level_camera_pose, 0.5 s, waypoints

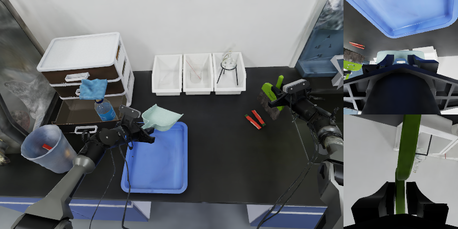R 374 654 581, -28 24 93, -94 13 -31, 16. L -153 657 419, 44 67 60, -85 10 51, 26. Camera 852, -7 81 59, 100 9 0
R594663395472524593406513469016 L462664355544567560415510551026

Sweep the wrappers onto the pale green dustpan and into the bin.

R594664395472525593406513468010 L479667360557561555425511565000
